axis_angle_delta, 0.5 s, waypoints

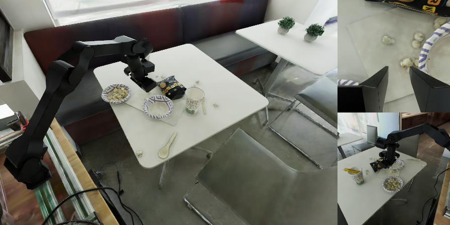R 515 125 78, 21 0 -98, 0 -100 0, 28. Camera 173 -423 622, 46 48 -75, 75 -66 3

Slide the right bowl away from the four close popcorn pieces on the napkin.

position: 0.1 -3.2 -4.3; rotation: -0.10 -0.09 0.99 1.6; gripper: 2.8
